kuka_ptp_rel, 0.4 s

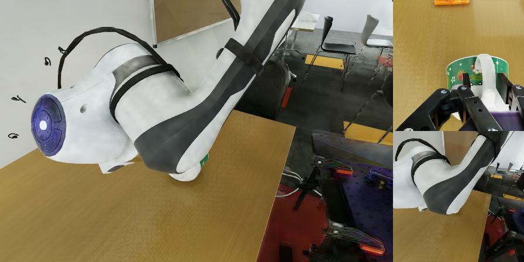R joints -2 46 22 -95 -58 95 -31, 582 -6 138, -15 -77 -63, -98 19 0, 36. Camera 424 400 493, 21 -78 -59, -96 -27 2

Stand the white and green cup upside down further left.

PTP_REL {A1 0.11, A2 0.02, A3 -0.11, A4 -0.08, A5 -0.13, A6 0.14, A7 0.17}
GRIP(0.0)
